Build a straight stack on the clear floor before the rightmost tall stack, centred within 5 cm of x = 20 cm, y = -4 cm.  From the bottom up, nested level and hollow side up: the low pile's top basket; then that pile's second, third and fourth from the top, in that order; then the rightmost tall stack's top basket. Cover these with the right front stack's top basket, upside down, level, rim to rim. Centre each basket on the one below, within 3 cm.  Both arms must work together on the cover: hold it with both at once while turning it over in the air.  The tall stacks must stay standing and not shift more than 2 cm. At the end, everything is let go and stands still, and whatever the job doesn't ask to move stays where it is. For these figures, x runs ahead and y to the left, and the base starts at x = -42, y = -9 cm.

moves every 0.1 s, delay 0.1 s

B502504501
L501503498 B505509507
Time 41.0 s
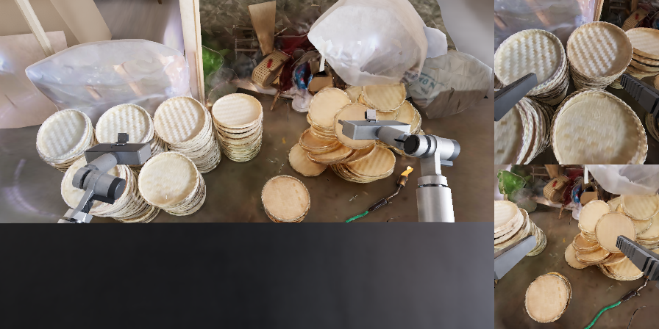C563 R598673381496568573600501504092e606632255 L406683363499565576600500502092e403634233 E500563

L501503498 B507513510
L501501499 B509516512
B509516513
L501502499 B509516513
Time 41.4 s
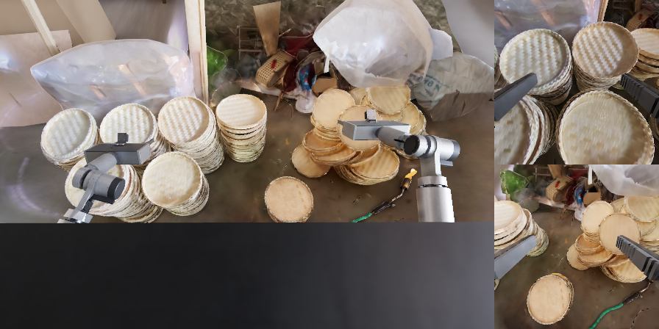C563 R591670382497568573600501503092e599629255 L399680367500565576600500501092e396631237 E500563

B509516513
B509516513
B509516513
B509516513
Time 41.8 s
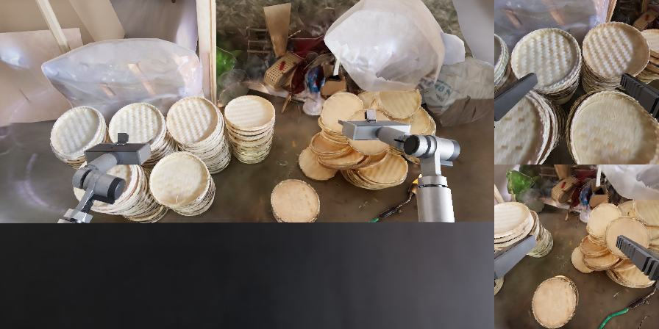C563 R591670382496568573600501504092e599629255 L399680366499565576600500501092e396632236 E500563

B509516513
B509516513
B509516513
B510516513
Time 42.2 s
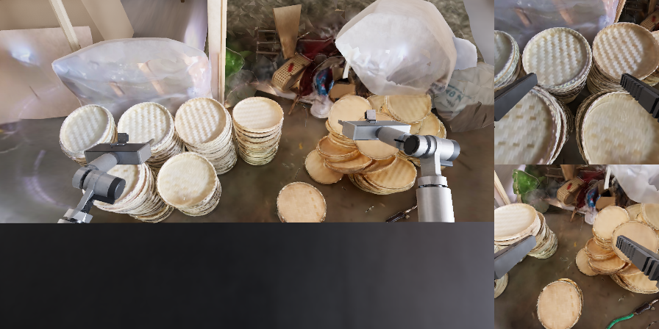C563 R596668381496568573600501504092e604627254 L404678365499565576600500501092e401629235 E500563

B510516513
B510516513
B509516513
B509517513
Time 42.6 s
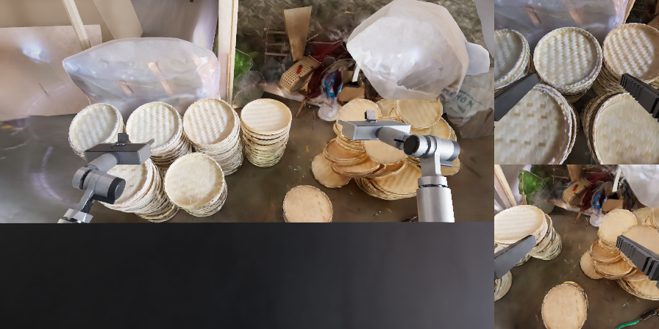C563 R592670381497568573600501503092e599628254 L400679366500565576600500501092e396631236 E500563

B509516513
B509516513
B509516513
B509516513
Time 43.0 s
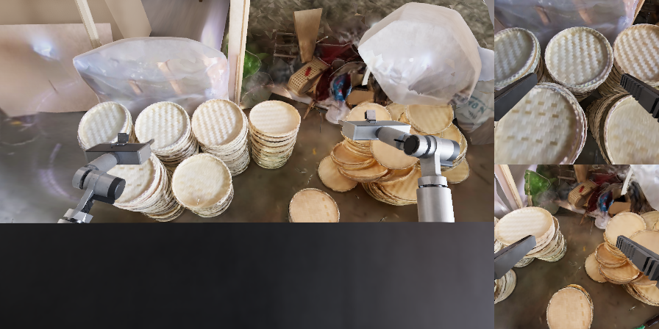C563 R592671380497568573600501503092e600630253 L401681365500565576600500501092e397632235 E500563

B509516513
B510516513
B510516513
B510516513
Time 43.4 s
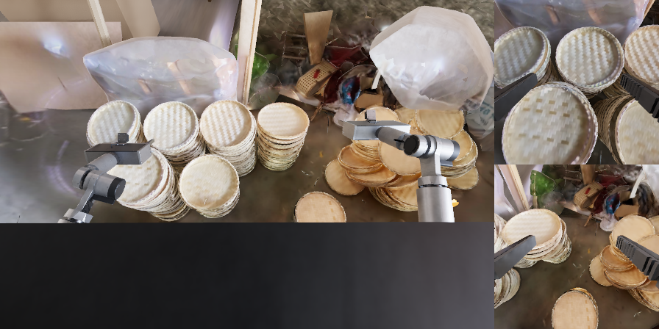C563 R595671377496568573600501504092e603630250 L403681361499565576600500501092e400633231 E500563

B509516513
B509516513
B509516513
B509516513
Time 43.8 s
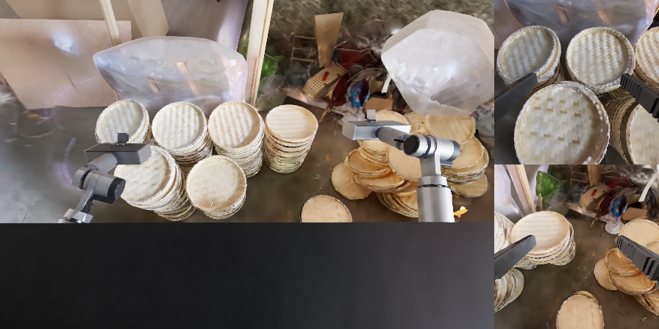C563 R595672381497568573600501502092e601631254 L403682367500565576600500500092e398633237 E500563

B509517513
B509517513
B510516513
B510516513
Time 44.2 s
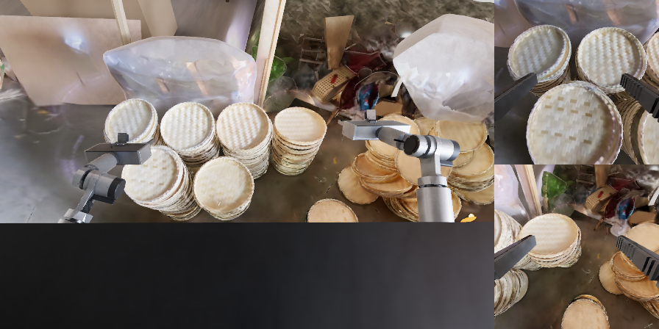C563 R593670378497568573600501503092e601629251 L401680363500565576600500501092e397631233 E500563

B510516513
B509516513
B507512509
B504507505
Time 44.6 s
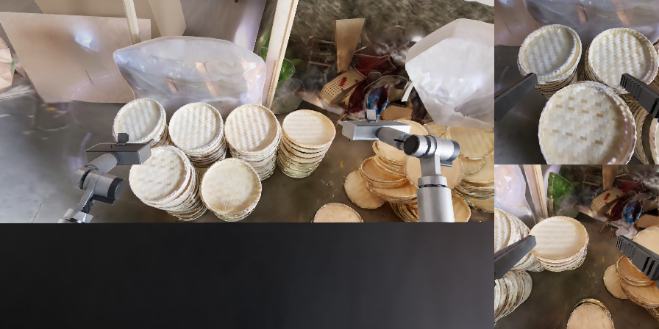C563 R595668379497568573600501503092e603627251 L403678364500565576600500500092e399629235 E500563

hold
hold
hold
hold
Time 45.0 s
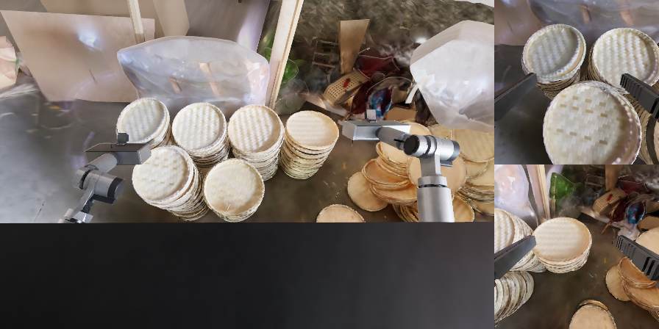C563 R599674376498568573600501501092e603634248 L407684365501565576600500498092e399636235 E500563

R503501493499502500500 L504494498500502500500
R506502487498504501500 L508488497501504499500
R513506472495509502491 L519476495502509499492
R519508458493513503491 L528465493503514498492
R523510448491516503486 L533457491503517498490
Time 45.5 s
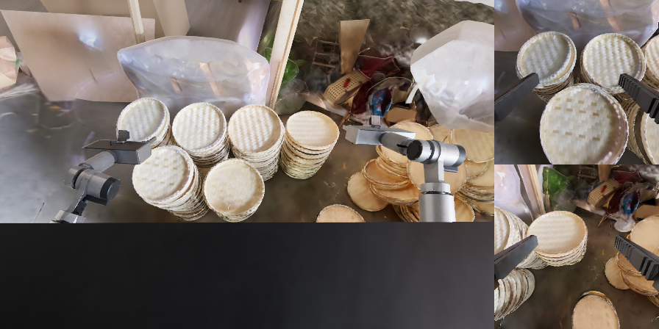C563 R604676364505573568599504488085e601635242 L415674363513563577599498485086e392634235 E500563

R526511441490518504489 L538451489503519498492
R525511440490518504485 L539448490504519497489
R526511440490518504489 L538447491505519497492
R527511439490518504485 L539448490504519498489
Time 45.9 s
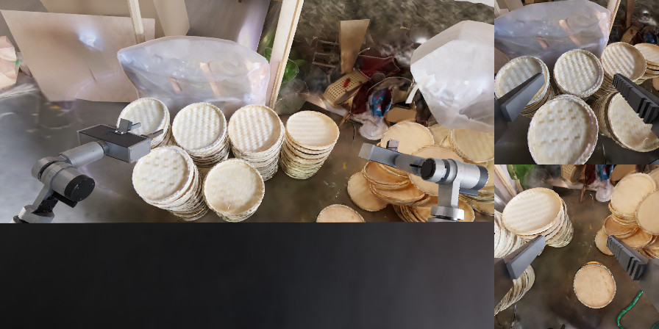C563 R615681339517583554592506461067e597635230 L432652358537558573590495458073e377629240 E500563

R526511440490518504489 L539449489504519498492
R526511439490519504485 L540447490504520497489
R526510439490519504489 L539447490504520497491
R524509445490516504487 L539447490505519497489
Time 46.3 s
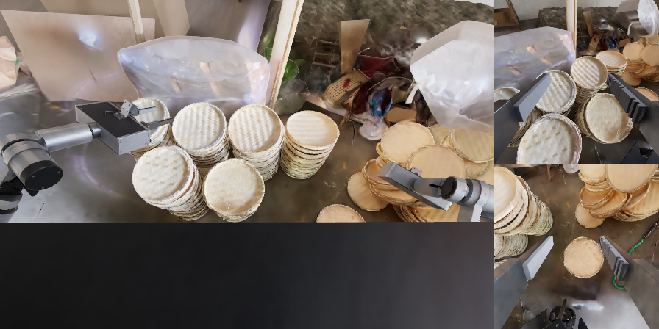C563 R626685313524591535577504436049e594635220 L450630353560551562574495433060e367621254 E500563

R521509451491514503491 L539447490505519497492
R514506468495510502493 L538447490504519498489
R509503480497506501500 L540445490504520498491
R503501491499503500500 L535451492504517497490
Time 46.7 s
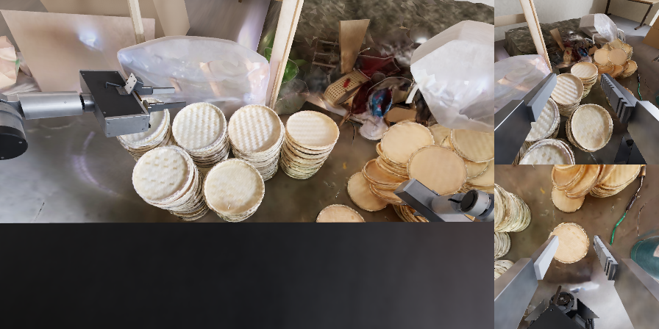C563 R633687297526594522566500425039e594634216 L467607348578545544550497414046e363610271 E500563

R500500498 L530457492504515497493
L521470494503511499495
L513481497502506499500
L506492499
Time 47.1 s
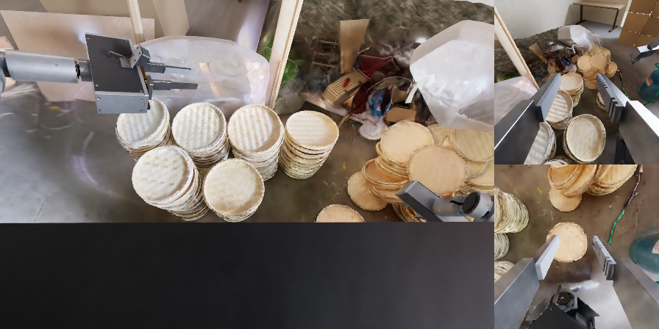C563 R633688297526594522565500424039e594634215 L476595345585542533536500407039e364602283 E500563

L501498500
hold
hold
R500508500e501507501 L500507500e500506501
R500514500e501514501 L500514500e500513501
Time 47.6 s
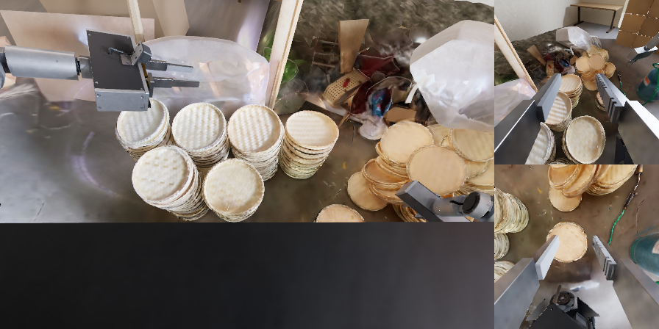C563 R633688297526594522565500424039e594635215 L476595345585542532535500406038e364603284 E500563

R500518500e501518501 L500517500e501517501
R500518500e500518501 L500518500e501517501
R500518500e500517501 L500518500e501517501
R500518500e500517501 L500518500e501517501
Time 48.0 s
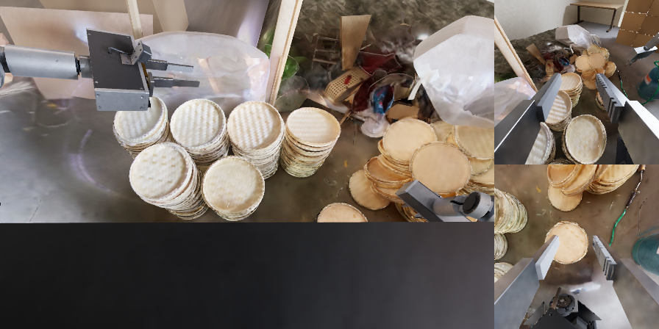C563 R628687301526594523566500425039e591634218 L471594346584542534537500407038e360601283 E500563

R500518500e500517501 L500518500e501517501
R500518500e500518501 L500517500e501517501
R500518500e501518501 L500517500e501517501
R500518500e501517501 L500518500e501517501
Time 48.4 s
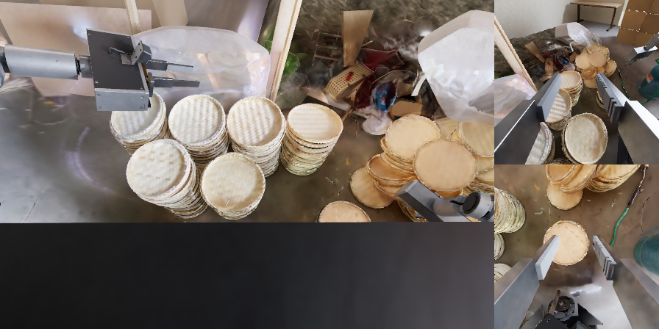C563 R628686301526594523566500425039e590632219 L471592347585542533536500407038e360599284 E500563

R500517500e500517501 L500518500e501517500
R500517500e500517501 L500518500e501517501
R500518500e500518501 L500518500e500517501
R500518500e500518501 L500518500e500517501
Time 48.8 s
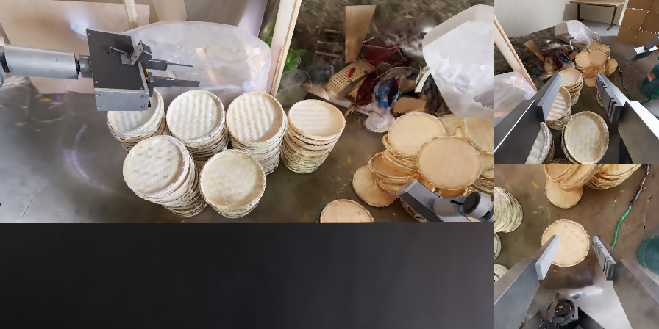C563 R629685300526594522565500424039e591632218 L473592348585542532536500407038e361599286 E500563

R500518500e500518501 L500518500e501518501
R500518500e500517501 L500518500e501517501
R500518500e500517501 L500518500e501517500
R500518500e501517501 L500518500e501517501
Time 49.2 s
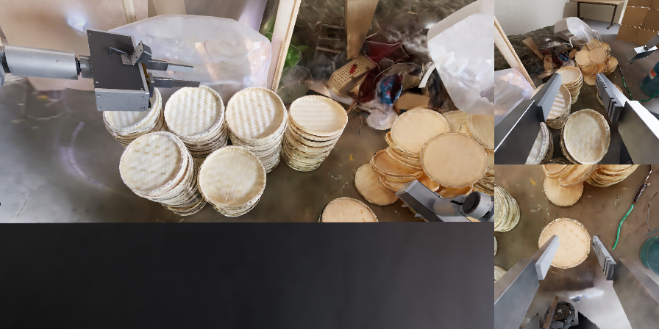C563 R630684303526594523566500425039e592631220 L473591349585542533536500407038e362598286 E500563

R500518500e501518501 L500518500e501517501
R500518500e500518501 L500517500e501517501
R500518500e500517501 L500517500e501517501
R500518500e500517501 L500518500e501517500
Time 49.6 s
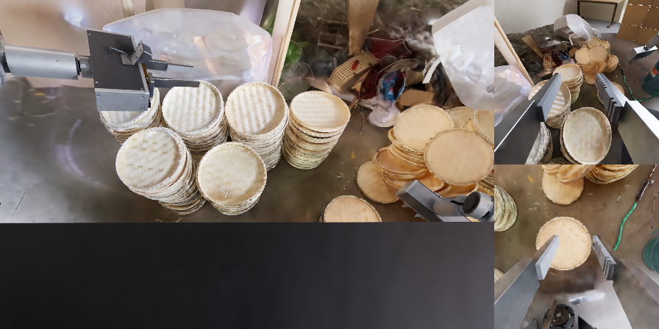C563 R628687301526594523566500425039e590633218 L471593347585542533536500407038e360600284 E500563

R499517500e500517501 L500518500e500517500
R499518500e500518501 L500518500e500517501
R500518500e501518501 L499518500e501518501
R500518500e501518501 L500518500e501518500
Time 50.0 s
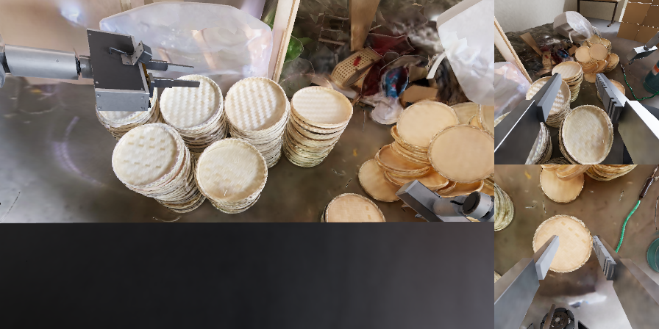C563 R630685300526594523566500425039e591631217 L473592346585542533536500407038e362599284 E500563

R500518500e500517501 L500518500e501517501
R500518500e500517501 L500518500e500517501
R500518500e500517501 L500518500e501517501
R500518500e500517502 L500518500e501517501
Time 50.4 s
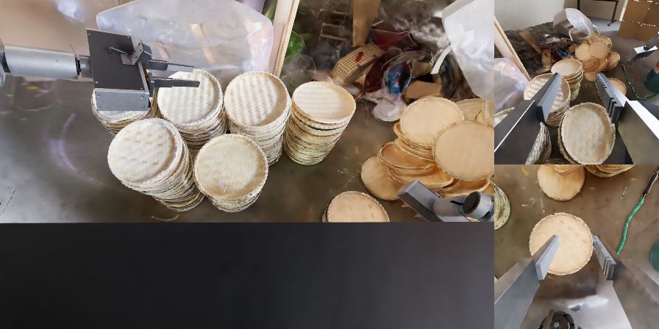C563 R629684301526594523566500425039e591630219 L472590347585542533536500407038e361597285 E500563

R500518500e500518501 L500518500e501517501
R500517500e501518502 L500518500e501517501
R500517500e501517501 L500518500e501517501
R500518500e500517501 L500517500e501517501
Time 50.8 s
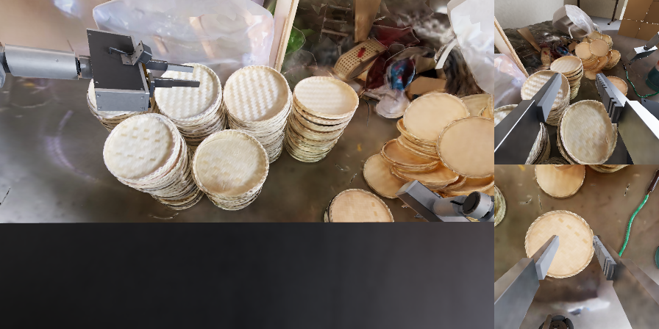C563 R630684302526594523566500425039e592631220 L473591347584542534537500407038e362598284 E500563

R500518500e500517501 L500517500e501517501
R500518500e500517501 L500518500e501517500
R500518500e500517502 L499518500e500517500
R500518500e501518502 L500518500e501517501
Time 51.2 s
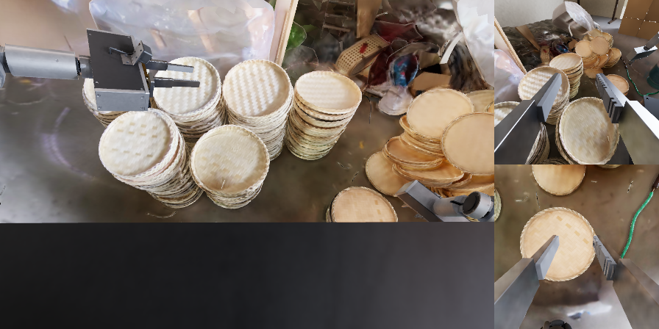C564 R634683300525594523568500426039e598630217 L476590343584542535538500408038e366597278 E500563

R500518500e501518502 L500518500e501517501
R500518500e500517501 L500518500e501517501
R500518500e500517502 L500518500e501517500
R500518500e501517502 L500518500e501517501
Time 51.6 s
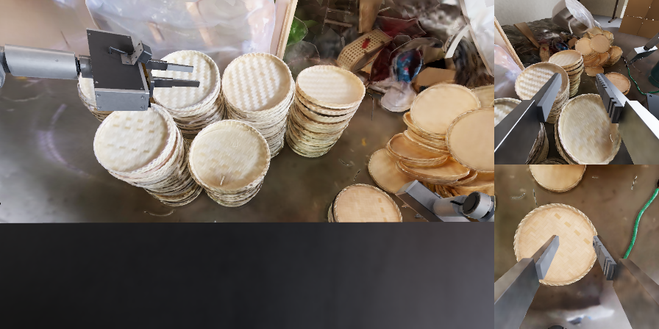C563 R628686301526594523566500425039e590632219 L471592347585542533536500407038e360599284 E500563

R500518500e501518502 L500518500e501517501
R500518500e500517502 L500518500e501517501
R500518500e500517501 L500518500e501517501
R499517500e501517502 L500518500e501517501
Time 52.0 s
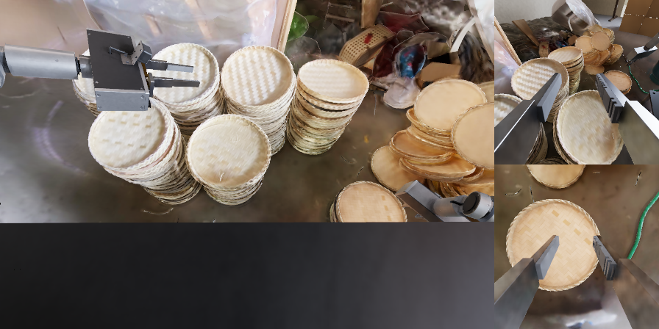C563 R630686302526594523567500426039e593633220 L472593347584542534537500407038e362600283 E500563

R500517500e501517502 L500518500e501517501
R500518500e500517502 L500518500e501517501
R500518500e500517502 L500518500e501517501
R500518500e501517502 L500518500e501517501
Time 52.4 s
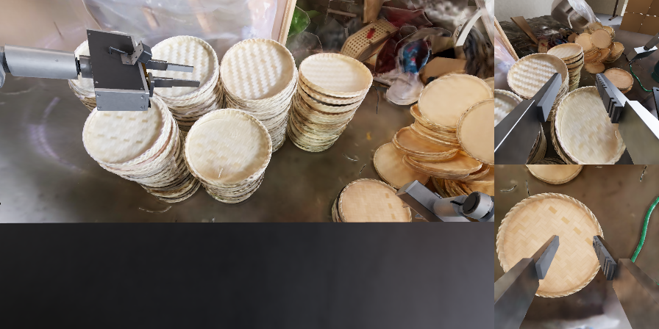C564 R630686301526594523566500425039e592632219 L473593347585542533536500407038e362599284 E500563

R500512501e501511502 L500512500e501511501
R500506500e500505502 L500505500e501505501
R500503500e500503501 L500502500e501502501
R500503500e501504502 L500503500e500503501
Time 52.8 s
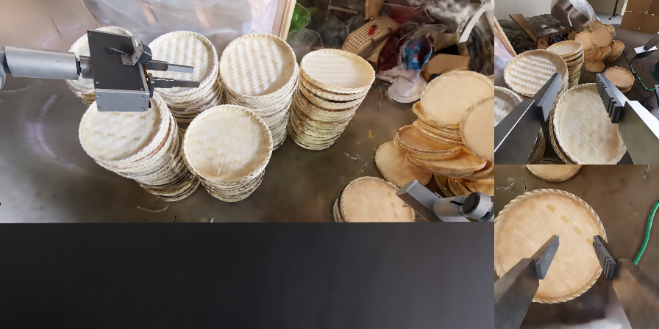C563 R631683306526594523567500426039e594629223 L473589350584542534537500407038e363596286 E500563

R500503500e501505502 L500503500e500503502
R500502500e501506503 L500503500e500503502
R500503500e500505502 L500503500e501503501
R500503500e500503502 L500503500e501502501
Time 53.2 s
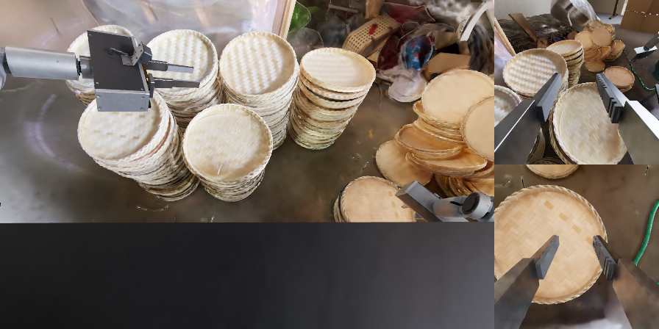C564 R629683300526594522567500425039e591629218 L471590346584542534537500407038e361597282 E500563

R500503500e501504502 L500503500e500503502
R500503500e501505502 L500503500e500503502
R499503500e501506503 L500503500e500503503
R499504500e501505502 L500503500e500503501
